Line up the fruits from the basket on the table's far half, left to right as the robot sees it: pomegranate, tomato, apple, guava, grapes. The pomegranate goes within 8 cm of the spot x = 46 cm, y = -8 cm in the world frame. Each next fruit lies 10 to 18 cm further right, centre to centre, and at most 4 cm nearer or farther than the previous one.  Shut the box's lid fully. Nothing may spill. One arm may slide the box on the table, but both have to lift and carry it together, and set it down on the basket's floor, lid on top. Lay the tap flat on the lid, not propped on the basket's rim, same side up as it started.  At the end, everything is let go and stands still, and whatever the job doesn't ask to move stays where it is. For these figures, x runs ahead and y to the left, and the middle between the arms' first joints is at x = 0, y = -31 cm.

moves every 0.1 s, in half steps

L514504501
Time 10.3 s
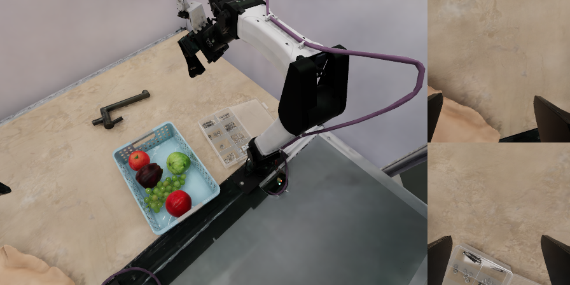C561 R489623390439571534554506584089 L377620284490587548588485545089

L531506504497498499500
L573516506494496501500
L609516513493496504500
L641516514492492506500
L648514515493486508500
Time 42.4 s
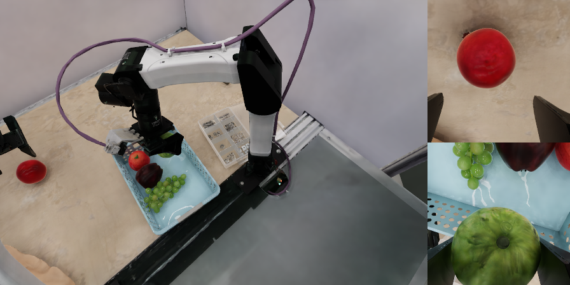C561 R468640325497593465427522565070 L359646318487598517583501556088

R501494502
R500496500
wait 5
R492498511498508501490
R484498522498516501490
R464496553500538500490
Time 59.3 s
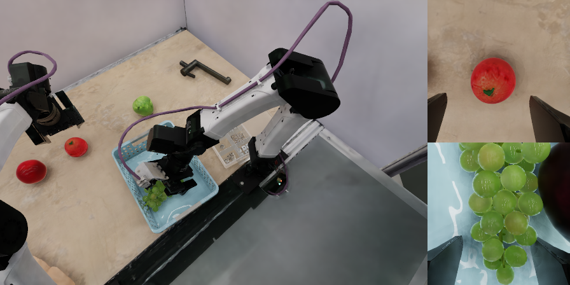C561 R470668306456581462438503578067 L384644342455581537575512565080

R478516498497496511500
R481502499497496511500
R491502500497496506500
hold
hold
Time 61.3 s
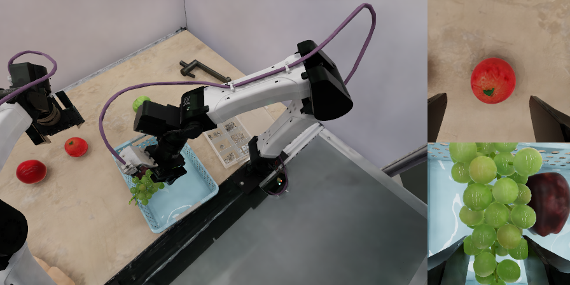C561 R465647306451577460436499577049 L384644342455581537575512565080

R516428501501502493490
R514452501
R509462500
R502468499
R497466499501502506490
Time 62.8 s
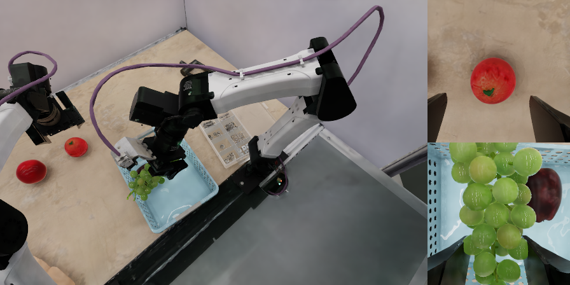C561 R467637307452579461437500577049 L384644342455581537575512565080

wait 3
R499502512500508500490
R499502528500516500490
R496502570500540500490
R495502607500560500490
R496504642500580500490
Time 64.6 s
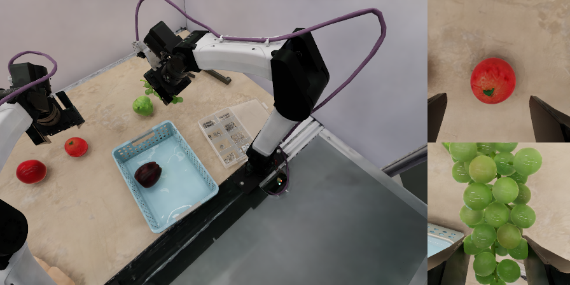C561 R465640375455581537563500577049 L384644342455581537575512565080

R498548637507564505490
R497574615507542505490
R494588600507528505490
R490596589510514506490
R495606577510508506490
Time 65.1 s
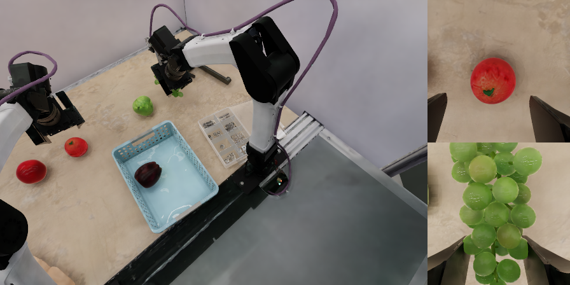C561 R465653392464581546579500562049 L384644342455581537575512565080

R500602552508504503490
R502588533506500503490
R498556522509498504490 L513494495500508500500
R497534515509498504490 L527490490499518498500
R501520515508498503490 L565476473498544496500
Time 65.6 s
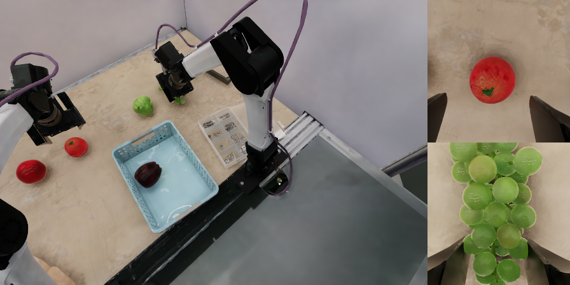C561 R464668397464580548581500559049 L385646341457582537577513562080

R506516511 L602458458500568496500
R509516504502498499519 L633438448503590494500
R513518502501498497519 L648424454511604492500
R514518501501498497518 L648440458511608492500
R514520501 L643468454507608492500
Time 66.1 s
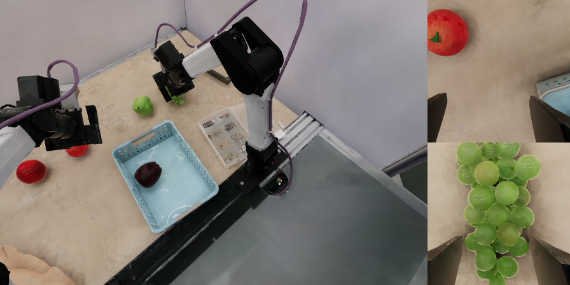C561 R463667398463578550581501559067 L409640330484585551598509515080

R516508501 L641488450503606492507
R516496501 L641492446500606491507
R518462500 L646490443502608490507
R518430500 L652488436503612489500
R513394502 L651498427501610488500
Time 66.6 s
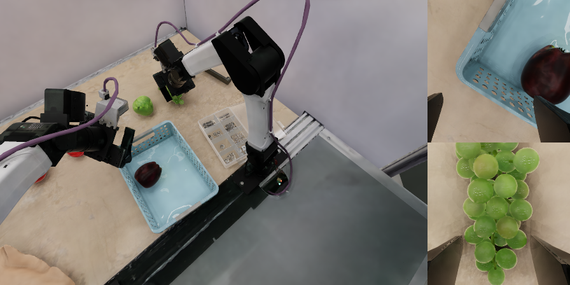C561 R464664397464580548580500559067 L435641322520585548589504455088

R508368507 L646508421498608488500
R512390505 L614510433497586490500
R519428497 L583510443497566490500
R525472491495498491500 L545504461498540492500
R527496490494498489500 L524504469497524495500
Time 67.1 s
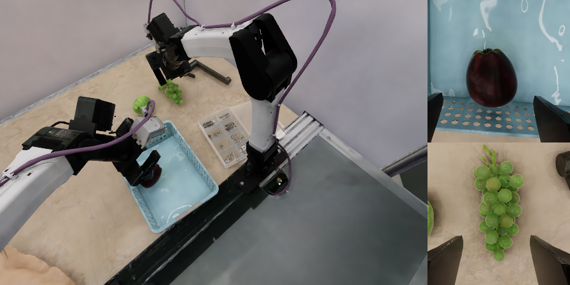C561 R463647398462578550580501559067 L452642315541584534562502421088

R520498496498498492500 L511502474495514496500
R514492501 L508502476495510496500
R510490506 L506502477495506496500
R508488507 L508502477495506496500
R506488508 L508500480495504496500
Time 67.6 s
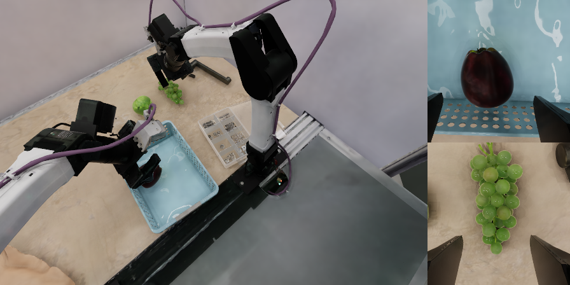C561 R464648398464580548580500560067 L453644313543585531559500419088

R505488506 L504492486
R505490504 L502490495
R501492502 L501490497
R500494500 L500496500
hold
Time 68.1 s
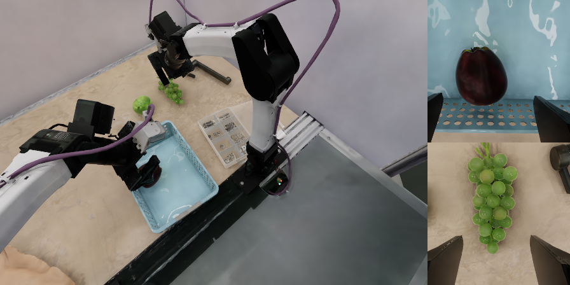C561 R465646398464579549580499560067 L454642312545584531558499418088

L498504501
hold
L497506508
L494508514
L492530520
L491548525
L492580524
L492604523
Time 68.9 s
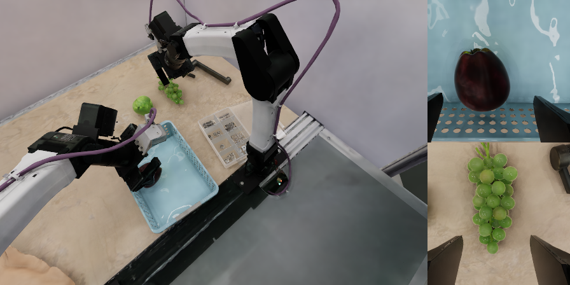C561 R465646398464579549580499560067 L453648312545584529557498418088

L495608521
L495600525
L496582531509498500500
L496572531511498499500
L496554531509498500500
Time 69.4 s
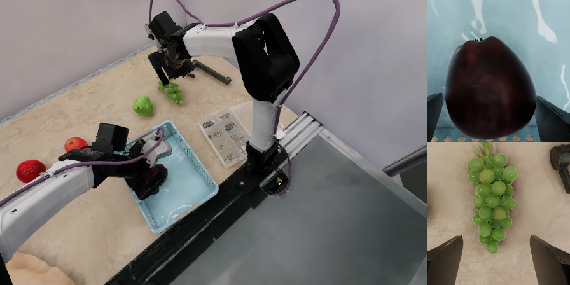C561 R465646398464579549580499560067 L453665311545585528557497418088

L495540530509498500500
L494524528507498501500
L493516522507498501500
L493516517
L493516513
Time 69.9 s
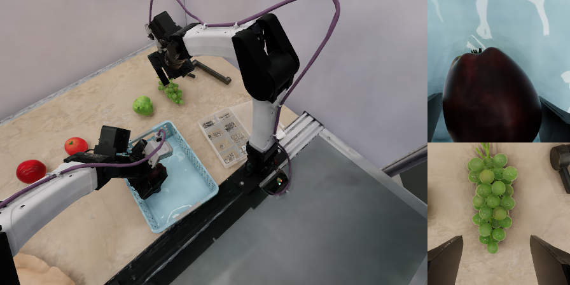C561 R465646398464579549580499560067 L454667313545584530557499418088

L492516511501498502468
L492514511501498502468
L491514509498498501477
L493512508499498503483
L492510506499498503483
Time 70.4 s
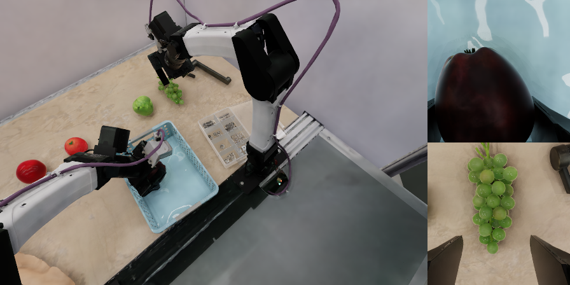C561 R465646398464579549580499560067 L454667314546583531557499418074

L492510506500498504484
L492496506
L494482505
L494440505
L494400505
L496362505
L497338499
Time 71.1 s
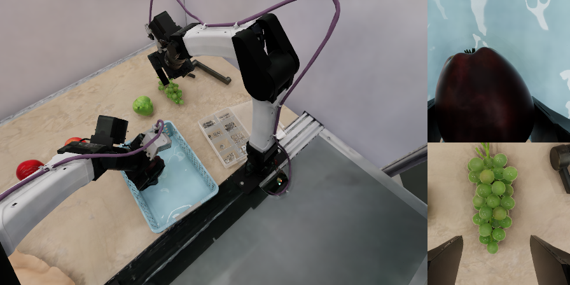C561 R465646398464579549580499560067 L453659317545584530557499418073

L496354488
L497380481
L495426473
L495454473
L496464480
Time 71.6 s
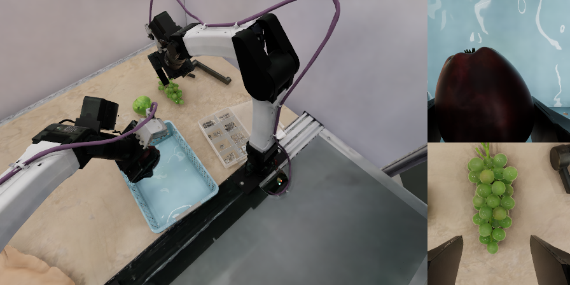C561 R465646398464579549580499560067 L453646316544585529557499418073

L498462488
L499460494
L498458496506500499490
L499460498506500499490
L500466500506500499490
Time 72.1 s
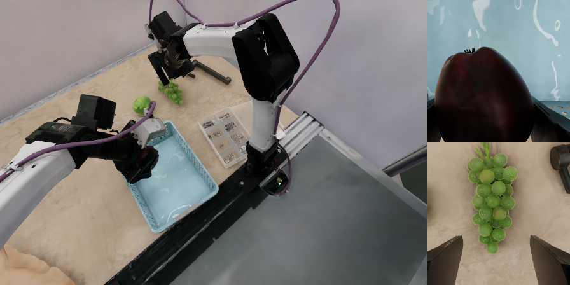C561 R465646398464579549580499560067 L453642315544585530557499418073

L500482500
hold
L499508498
L500508500
L501508502
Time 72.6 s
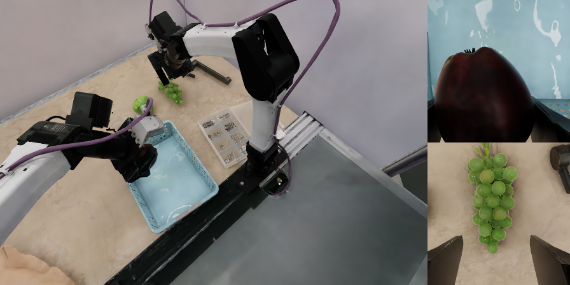C561 R465646398464579549580499560067 L453640315544584531557500418073

L501508502
L501508502
L501508502
L501506502
L501506502
L501506502
L492506511500492500490
L483504520500484500490
L460500548502464499490
L440498575502444499490
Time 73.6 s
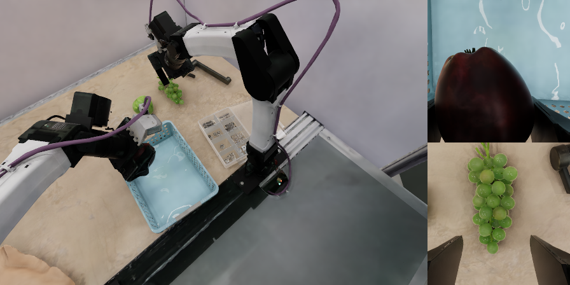C561 R465646398464579549580499560067 L450642317541585533563499423073

L419494604504424498490
L407490619504410500490
L400490623504404500490
L398488624504400500490
L399496617504402498490
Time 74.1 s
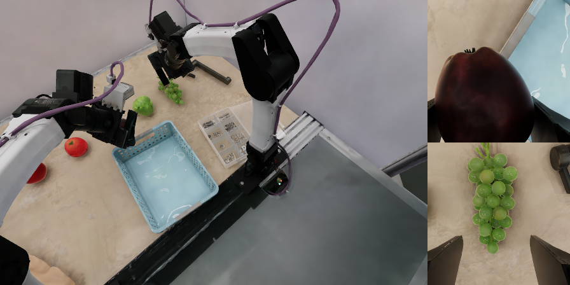C561 R465646398464579549580499560067 L432642339519585549593501463073

L402502610504406498490
L410522595504420498490
L419540581502432499490
L432568563500452500490
L439582559502468499490
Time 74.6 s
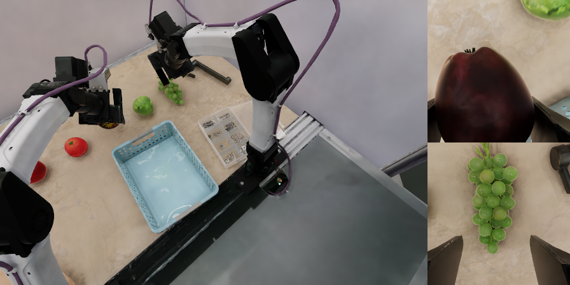C561 R465646398464579549580499560067 L418648355499585553600501501073

L450588551504480500490
L456584555507488501490
L470566545510492502490
L484552538513496502490
R507500496499494498500 L493528529514496501490
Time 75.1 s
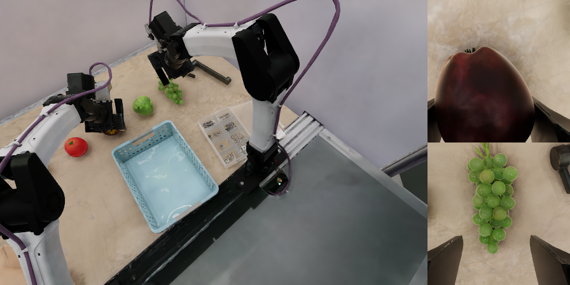C561 R465646398464579549580499560067 L411668361496587550600500508073

R514500493500486496500 L498516522513496502490
R536500479497466486494 L499512512507498501490
R559498467495446478494 L499512503
R583498452495426469489 L499510498500498500517
R594502439492414463493 L499510498500496500517
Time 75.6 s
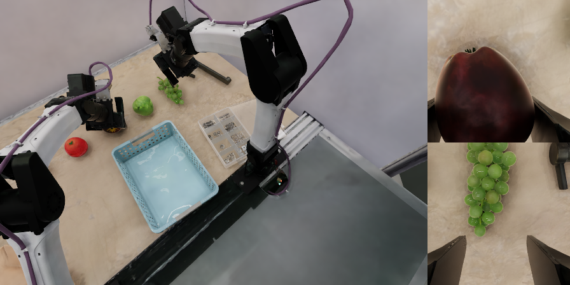C561 R472644396460582540565494575058 L410668363495584553600500509081

R598508428492404459489 L499510498500496500515
R599512423488398456494 L499510498
R602516419486394456490 L499498498
R604514418486394456493 L499486498
R605510420484394457489 L499452498
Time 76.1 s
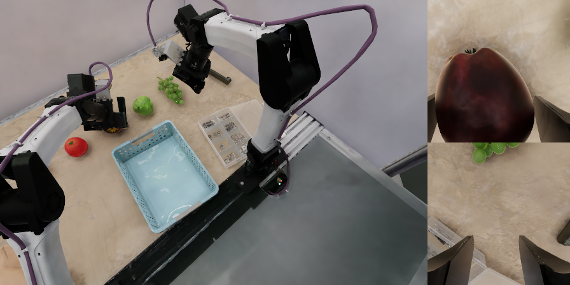C561 R488643387466593516515488598043 L411668363495585553600500509088

R603504421485392458493 L499418498
R598500424484398461491 L500386500
R592500426485404463494 L500370500
R577502439486422469494 L501392488
R566506449487440475500 L501418481
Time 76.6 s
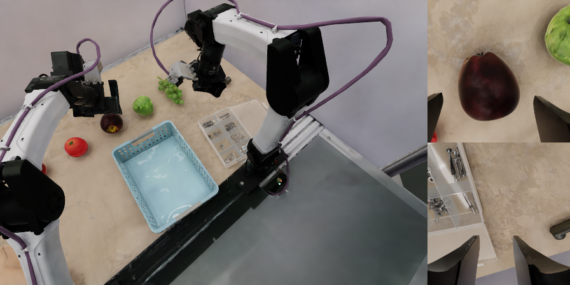C561 R501641378481598499462493592032 L410650366495582556600500509088

R550510462487462480500 L501460477493498499500
R538514469487476484500 L502482478493498499500
R527512474489486488500 L501490486
R523512479491490491500 L502488490
R521512480491494491500 L502488495
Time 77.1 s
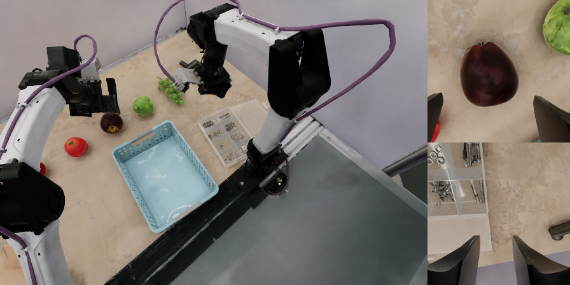C561 R504641377485599496452496588032 L410648364495584553600500509088

R521512480491494491500 L500486496
R518510482492496493500 L501486497
R513506486493498495500 L501486497
R507502492 L500486500
R503500496 L500486500
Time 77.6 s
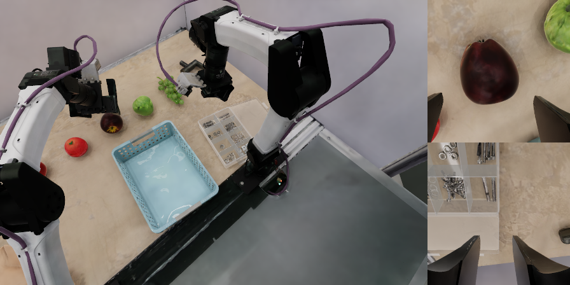C561 R506642374488599492450501587032 L410648363495585552600500509088

L501486502
L501486502
L501486502
L501486502
R500522504 L501486502
R502544508 L501488502
R503562510 L501490502
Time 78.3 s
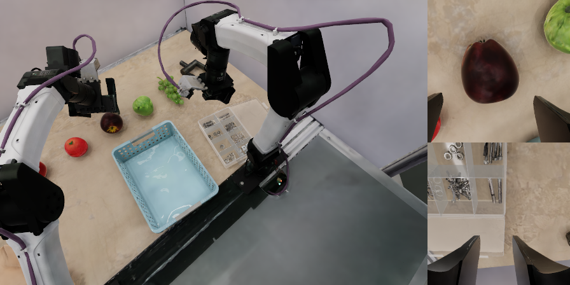C561 R508645373490599490450504587032 L410647363494585553600500510088

R499570516 L501494502
R492570520505500504500
R488574520505500504500
R487570518505498504500
R485566519506498503500
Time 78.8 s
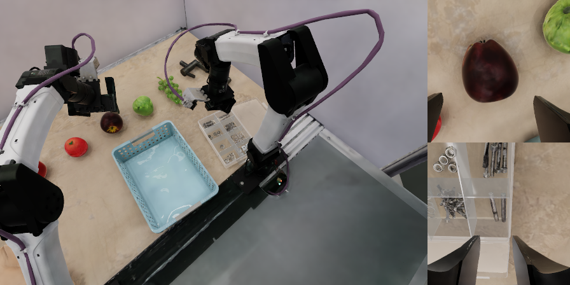C561 R509658373490599489451505587032 L410646363494584554600500510088

R487558518506498503500
R487556518505500504500
R488540515505500504500
R490524515
R489512513
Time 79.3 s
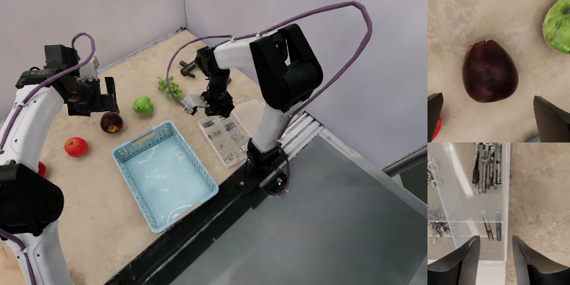C561 R509665374489599490451503587032 L410646363494584554600500510088

R491508509
R494508505
R496508505
R495508503
R496508502
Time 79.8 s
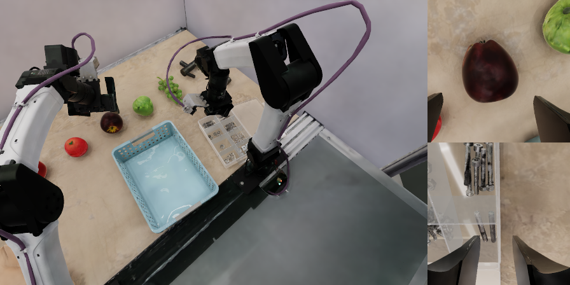C561 R508665375489599492451502587032 L410646363494584554600500510088

R497506499
R499502498
hold
hold
hold
R499498498500500500468
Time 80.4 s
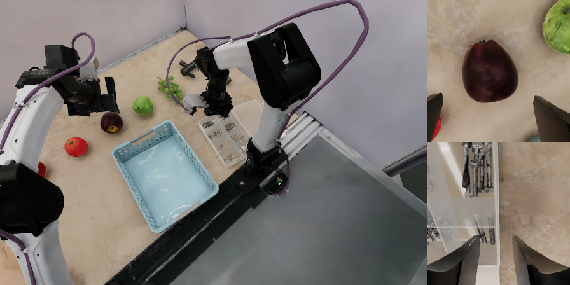C561 R508666375489599492451502587026 L410646363494584554600500510088

R499498498500500500468
R499498498500500500480
hold
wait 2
R483500507
R467500515
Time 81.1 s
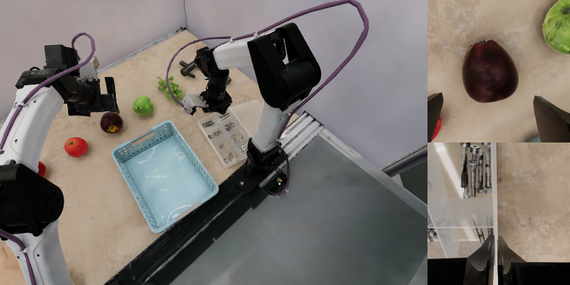C561 R508666375488599492451501587002 L410646363494584554600500510088

R453500522
R440500527
R435500514
R437500501
R451500497
